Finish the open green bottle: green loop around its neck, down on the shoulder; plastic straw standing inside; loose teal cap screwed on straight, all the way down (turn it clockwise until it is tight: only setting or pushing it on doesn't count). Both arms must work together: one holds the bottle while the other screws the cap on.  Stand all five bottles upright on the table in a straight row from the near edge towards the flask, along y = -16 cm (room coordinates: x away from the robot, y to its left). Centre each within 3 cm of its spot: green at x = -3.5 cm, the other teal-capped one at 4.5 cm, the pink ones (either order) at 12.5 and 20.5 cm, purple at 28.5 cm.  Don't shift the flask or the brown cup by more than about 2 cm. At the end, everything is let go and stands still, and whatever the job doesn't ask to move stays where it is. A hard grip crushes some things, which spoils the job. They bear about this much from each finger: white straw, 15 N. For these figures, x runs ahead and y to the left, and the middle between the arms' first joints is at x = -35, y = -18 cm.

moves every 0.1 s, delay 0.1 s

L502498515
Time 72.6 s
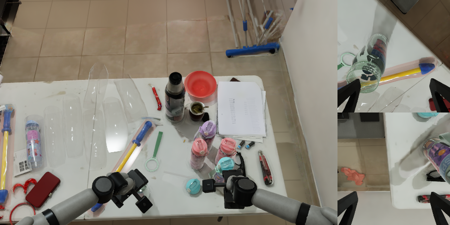C561 R551783321501600497503503600089e604694270 L458781323498600500428499431089e401693264

L501497531
L501498526
L503502523500502500500
L503504530499504500500
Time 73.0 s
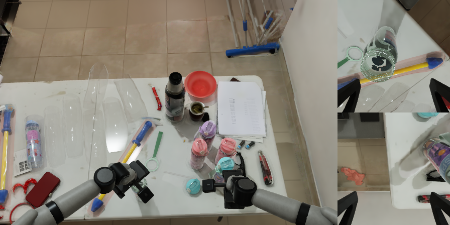C561 R551783321501600497503503600089e604694270 L459781331498600501427499432089e402697269

L504505539500504499500e511517527
L504504524e508509518
L506507523500504499500
L507511529500506500500
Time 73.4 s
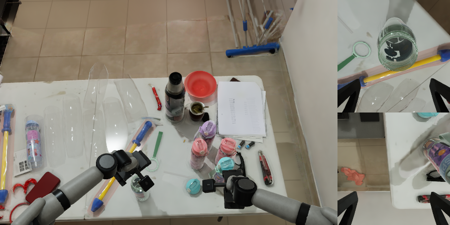C561 R551783321501600497503503600089e604694270 L461783343499600500422499437089e406704278

L506516536500506500500
L505513521499504500500
L506517517499504499500
L505522521500507500500
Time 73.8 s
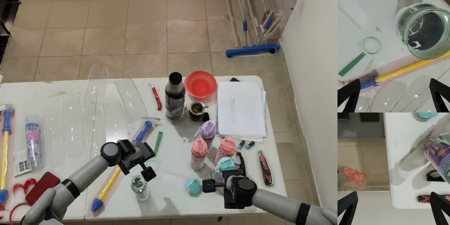C561 R551783321501600497503503600089e604694270 L463788354499600500417499444089e411712285

L506528526500507500500
L508520515499505499500
L509521514500505498500
L508526516501507499500
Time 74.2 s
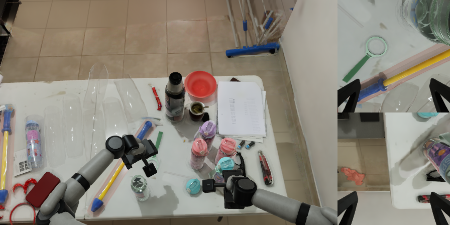C561 R551783321501600497503503600089e604694270 L465796361499600500413499450089e417719291

L509534517500507499500
L509524509499505499500
L510523507499504499500
L508528509500505499500
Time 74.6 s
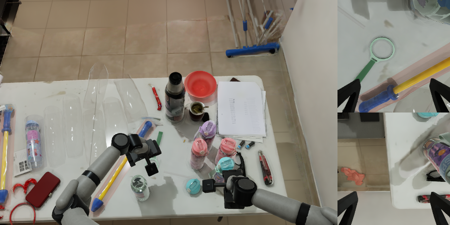C561 R551783321501600497503503600089e604694270 L468807365499600500409499458089e424726296

L509533510500505499500
L509526503499504499500
L508522501
L505519503
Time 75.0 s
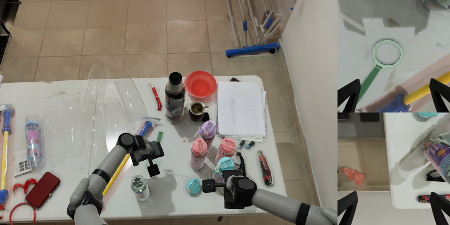C561 R551783321501600497503503600089e604694270 L471817368499600500406499465089e432731299

L503518502
L503516500499501499500
L502514499
L501510500
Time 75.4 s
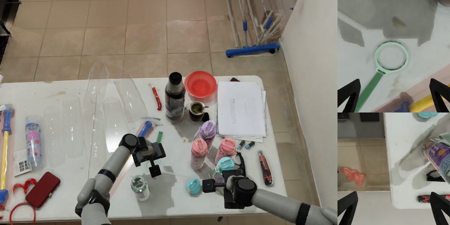C561 R551783321501600497503503600089e604694270 L472823370499600500406500466089e437734301

L502508500
L500508500
L500507500
L500507499
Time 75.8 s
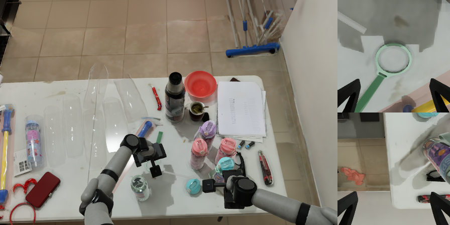C561 R551783321501600497503503600089e604694270 L473826370500600501406500466089e439735302

L500507499
L500507499
L499505499
L499503499
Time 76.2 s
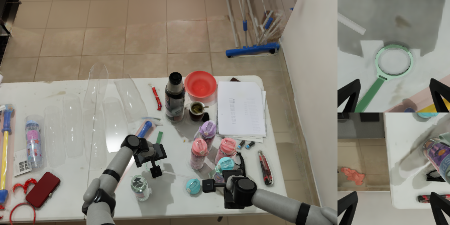C561 R551783321501600497503503600089e604694270 L473827370500600501406500466089e441736302

L499502499
L498502499
L498502499
L498502499
L498501499
hold
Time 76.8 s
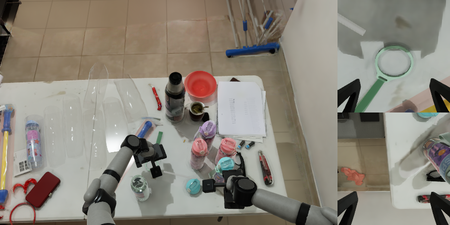C561 R551783321501600497503503600089e604694270 L473828370500600500406500465089e441736302

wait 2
L501502500
L501504499
L500505499
L501505499
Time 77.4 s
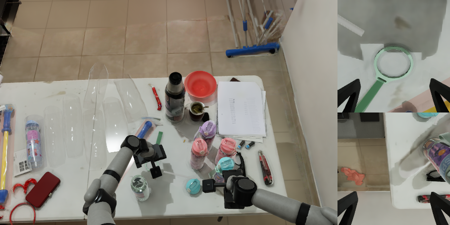C561 R551783321501600497503503600089e604694270 L473829370500600500406500465089e442736302

L501504500
L501505500
L500504499
L500505499
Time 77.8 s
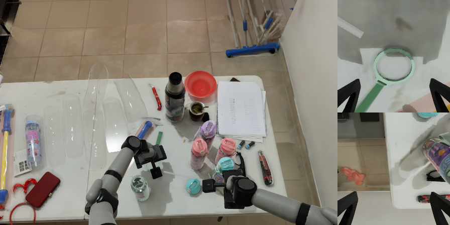C561 R551783321501600497503503600089e604694270 L473830370500600500406500465089e443737302

L500505499
L501505499
L501504499
L501505500
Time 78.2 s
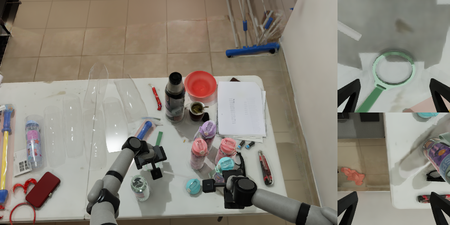C561 R551783321501600497503503600089e604694270 L473832370500600500406500465089e444737303

L500505500
L501505499
L502504499
L501505499
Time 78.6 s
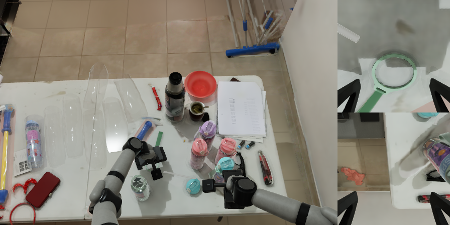C561 R551783321501600497503503600089e604694270 L473834370500600500406500465089e446738303

L501505499
L500505499
L501504500
L501505500
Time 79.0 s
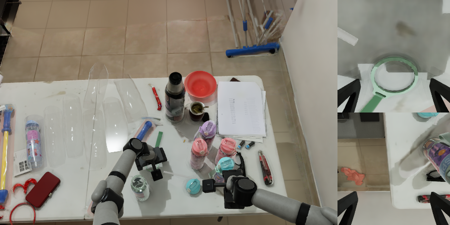C561 R551783321501600497503503600089e604694270 L473836370500600500406500465089e447738303

L501505499
L501505499
L500505499
L500505499
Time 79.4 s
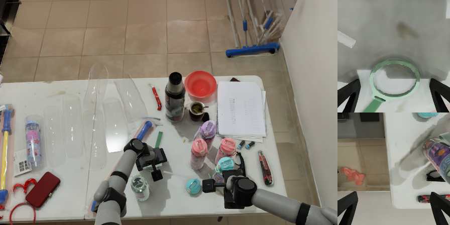C561 R551783321501600497503503600089e604694270 L473837370500600500406500465089e449739304

L500500500
hold
hold
hold
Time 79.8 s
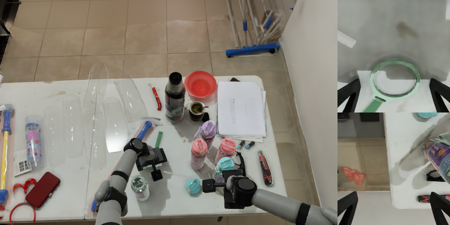C561 R551783321501600497503503600089e604694270 L473837370500600500406500465089e449738304

hold
L498502499
L498502498
L499502499500500500494
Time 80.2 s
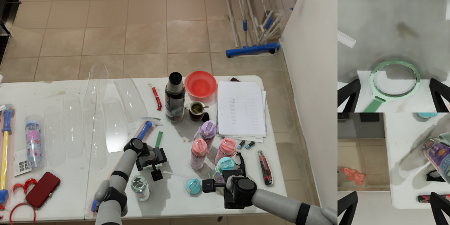C561 R551783321501600497503503600089e604694270 L473837370500600500406500465089e449738304

L498502498500500500494
L501501499500500500488
L500502499500500500488
L501502499500500500488
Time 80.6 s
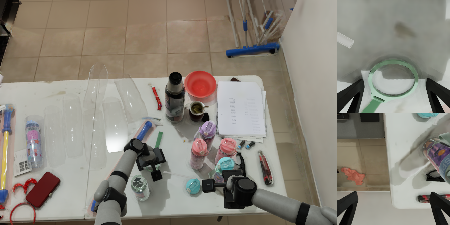C561 R551783321501600497503503600089e604694270 L473837370500600500406500465073e449738304

L501500500500500500488
L500500500500500500488
L500500500500500500488
L501500501500500500494
